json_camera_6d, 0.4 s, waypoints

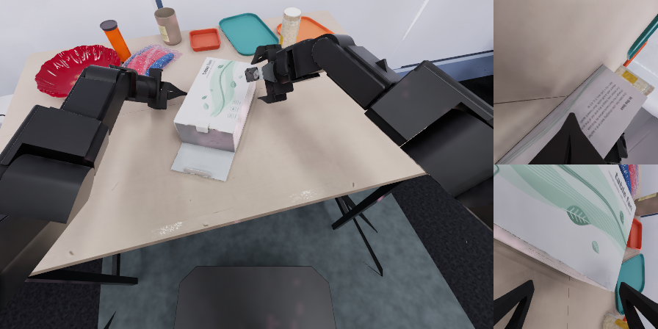R 32 -231 601, -57 -7 82, -21 -95 -23, 88. L -185 -208 644, 74 -7 67, 16 -95 -27, 0. Base. Camera 491, -1 -50 -87
{"right": {"position": [0.032, -0.231, 0.601], "rotation": [-0.793, 0.307, -0.527, -0.212, -0.949, -0.233], "gripper": 0.088}, "left": {"position": [-0.185, -0.208, 0.644], "rotation": [-0.654, -0.312, 0.689, 0.164, -0.948, -0.274], "gripper": 0.000}, "base": [0.000, 0.000, 0.000]}

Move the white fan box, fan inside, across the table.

{"right": {"position": [0.032, -0.231, 0.601], "rotation": [-0.793, 0.307, -0.527, -0.212, -0.949, -0.233], "gripper": 0.088}, "left": {"position": [-0.185, -0.210, 0.646], "rotation": [-0.657, -0.298, 0.693, 0.151, -0.952, -0.267], "gripper": 0.000}, "base": [0.000, 0.000, 0.000]}
